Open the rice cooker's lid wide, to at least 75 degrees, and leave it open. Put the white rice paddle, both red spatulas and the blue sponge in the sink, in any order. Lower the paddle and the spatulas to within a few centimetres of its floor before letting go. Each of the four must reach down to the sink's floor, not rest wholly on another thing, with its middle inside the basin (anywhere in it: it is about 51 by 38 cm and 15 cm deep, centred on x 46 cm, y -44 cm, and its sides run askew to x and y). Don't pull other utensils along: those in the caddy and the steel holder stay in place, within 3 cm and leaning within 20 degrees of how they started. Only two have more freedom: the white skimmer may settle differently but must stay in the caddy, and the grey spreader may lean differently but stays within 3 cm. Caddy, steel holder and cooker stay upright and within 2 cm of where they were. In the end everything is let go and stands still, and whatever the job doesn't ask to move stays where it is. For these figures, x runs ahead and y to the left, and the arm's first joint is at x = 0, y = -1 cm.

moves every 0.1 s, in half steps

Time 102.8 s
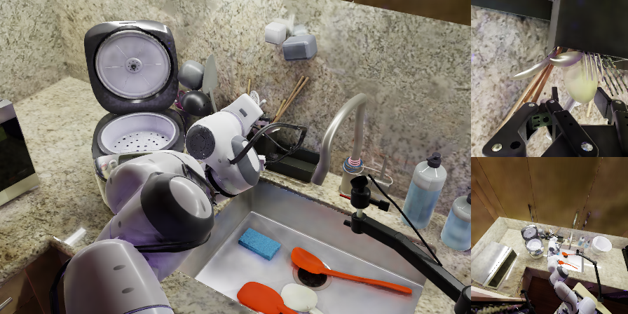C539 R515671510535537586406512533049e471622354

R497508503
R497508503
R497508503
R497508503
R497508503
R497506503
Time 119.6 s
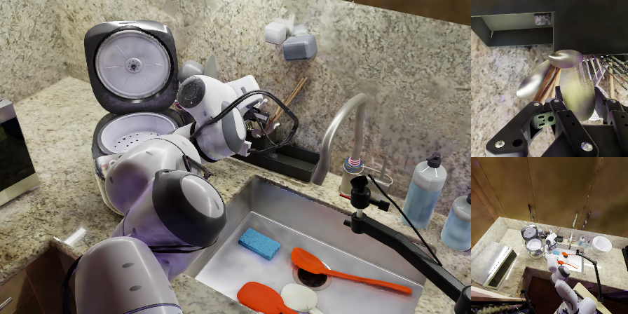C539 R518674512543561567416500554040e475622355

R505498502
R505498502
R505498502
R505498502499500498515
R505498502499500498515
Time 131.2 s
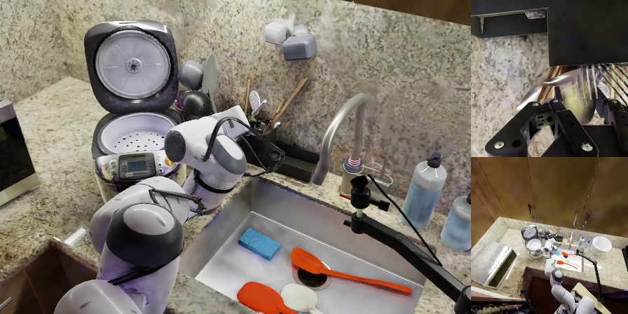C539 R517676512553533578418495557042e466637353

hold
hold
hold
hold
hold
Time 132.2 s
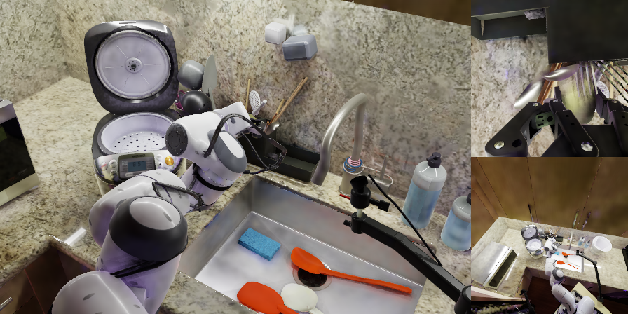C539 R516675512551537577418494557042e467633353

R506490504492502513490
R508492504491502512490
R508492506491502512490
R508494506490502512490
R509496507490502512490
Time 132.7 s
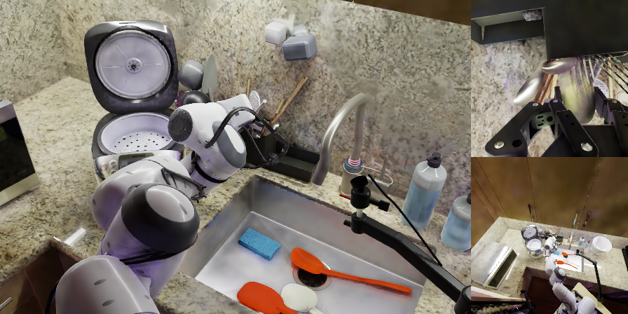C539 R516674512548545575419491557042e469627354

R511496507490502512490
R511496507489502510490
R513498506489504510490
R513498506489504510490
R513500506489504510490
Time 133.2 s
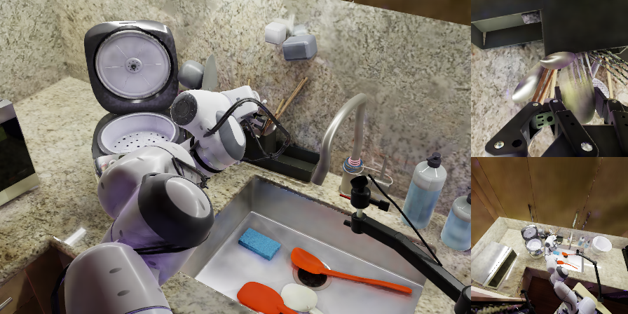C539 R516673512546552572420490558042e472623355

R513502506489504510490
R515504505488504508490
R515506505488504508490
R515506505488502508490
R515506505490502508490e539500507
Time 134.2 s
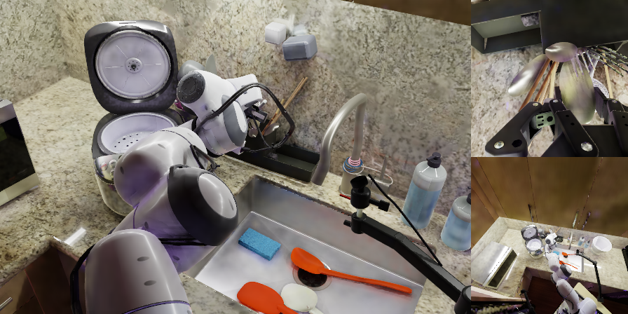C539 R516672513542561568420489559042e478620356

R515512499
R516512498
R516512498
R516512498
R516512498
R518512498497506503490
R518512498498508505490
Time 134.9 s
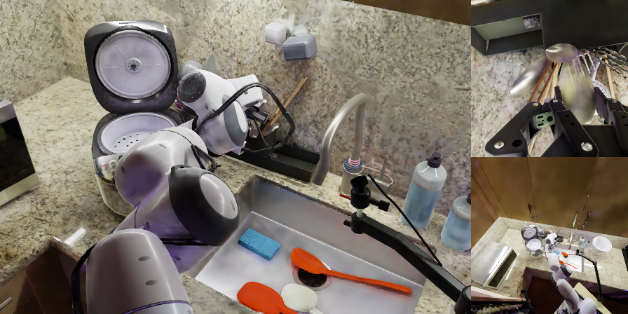C539 R517672513542562566421489560042e479620356

R516508498498508507490
R513508500499508509490
R513508500500508511490
R513508500500508511490
R512508498500508511490
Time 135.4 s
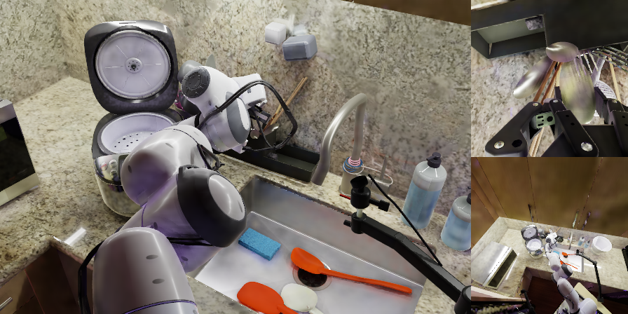C539 R518673513541564565422488562042e481620356

R514508497500510511490
R511508496501508510490
R511508496501508508490
R509510497500508506490
R509510497500506506490
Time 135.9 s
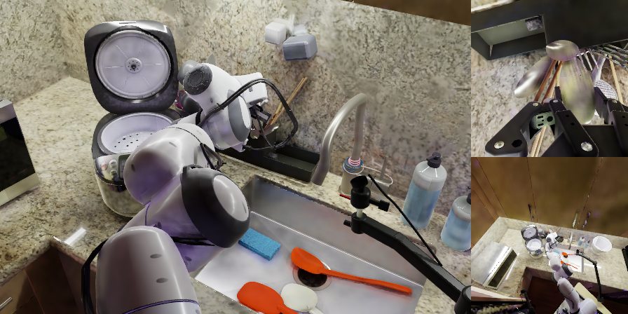C539 R519673513541565564423487562042e481620356

R509510497500506506490
R509510497502506506490
R509510497502506506490
R509510497502506506490
R509512497502506506490
R509514497502506506490
R509514497501506504490
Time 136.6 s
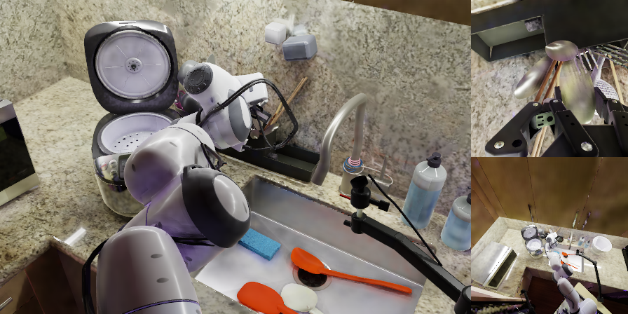C539 R519673513540566564424486563042e482620356

R509516497501506504490
R509518497
R509518497
R509520497
R509522497
R509524497
R509524497
R509524497
R509524497
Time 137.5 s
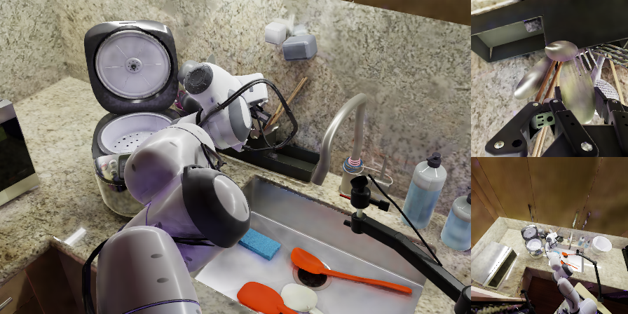C539 R519673513540566564424485563042e482620356

R509524497
R509524497
R500500500500500500490
R500500500
hold
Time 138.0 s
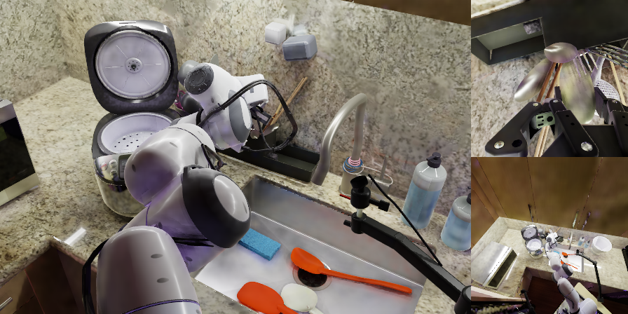C539 R519673513540566564425483564042e482620356

hold
R500500500500500500514
hold
hold
R498498501499500498496
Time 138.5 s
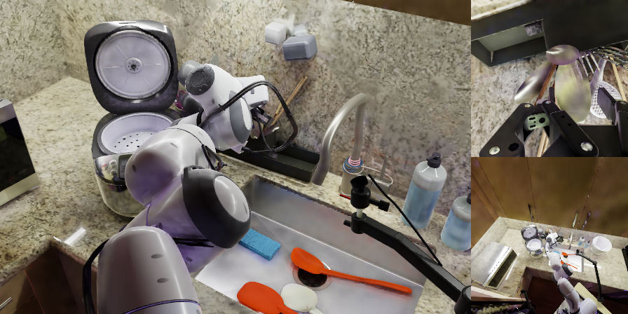C539 R519674512540566563425483564055e482620356

R496494501499498498490
R496494501501498497492
R498494501
R498494501
R499492503
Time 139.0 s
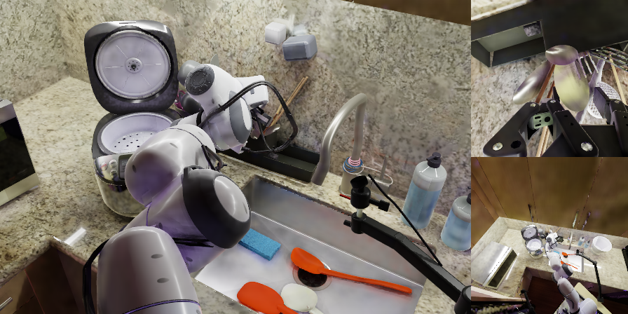C539 R519674512540566563425483564047e482620357

R499492503
R499492503
R499492503
R499492503
R499492503
R499492503
R496494501502498499515
R496496501500498500515
R494498502500498500513
R494498502
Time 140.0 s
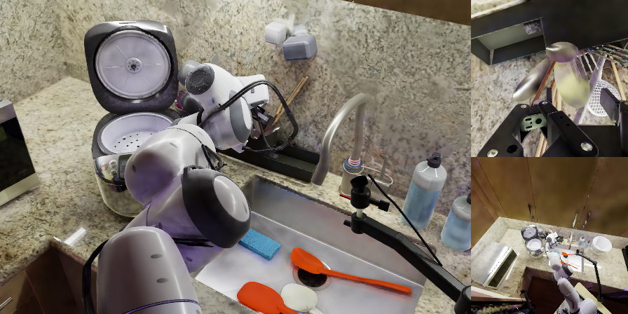C539 R519673512540566563425484564062e482620356

R494498502
R494498502
R494498502
R494498502
R494498502
R494498502
R496498501
R496500501
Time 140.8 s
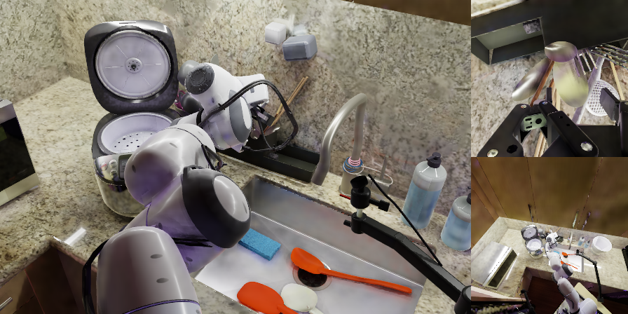C539 R519673513540566564425484564062e481620356

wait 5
R495494493
R493488487
R491480482
R491474474
R493470469
R494470464
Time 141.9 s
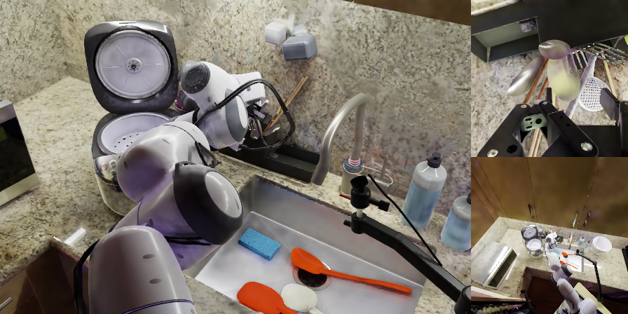C539 R517670512540565565424484563062e479617356

R494472460
R493474458
R495476455498502501500
R492480454497500499500
R488482443501496496500
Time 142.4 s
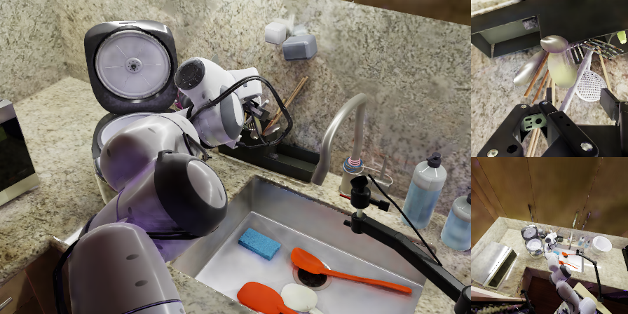C539 R515666508540564565424484563062e473611353

R485484433501494491500
R478488414502490487500
R472492397501486480500
R471496394501486480500
R475500394500486481500
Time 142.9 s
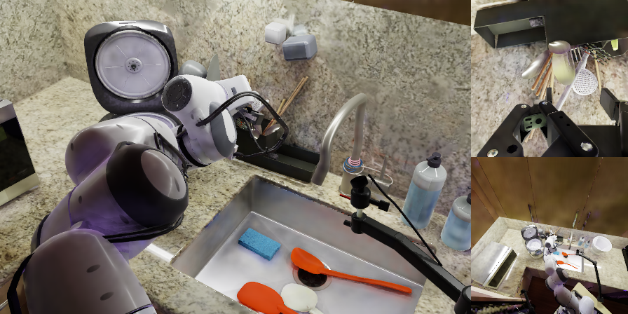C539 R510663499541556571418490556062e462603347

R482502409499488485500
R490502425498490488500
R497500444496494495500
R499500460495496498500
R498498471
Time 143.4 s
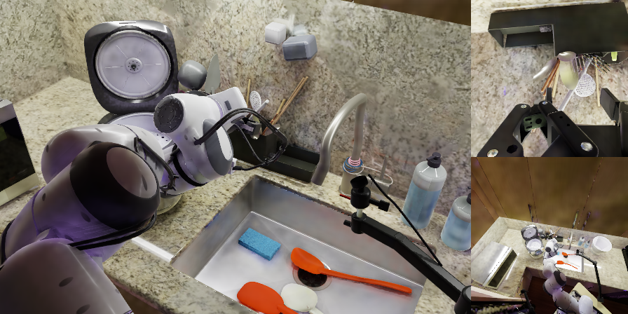C539 R508664491542553573415494553062e456599342

R498496477
R497496480
R495496480
R493496481
R493498481
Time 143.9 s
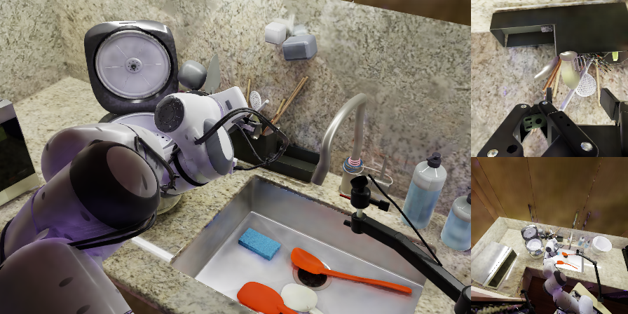C539 R509664491542554573415495553062e456599342

R493498481
R495498480
R495498480
R495496480
R496496482
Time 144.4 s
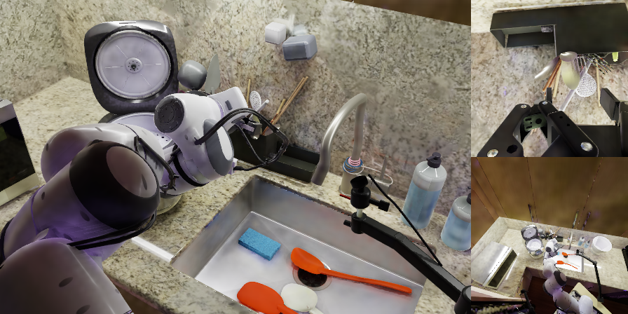C539 R509664491542554573415495553062e456599342

R494496483
R494496483
R494498483
R494498483
R494498483
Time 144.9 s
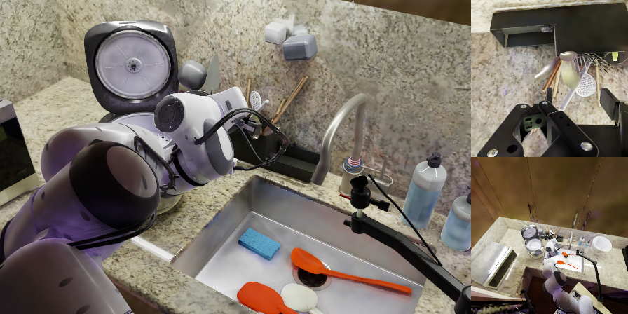C539 R509664491542554573415495553062e456598342

done
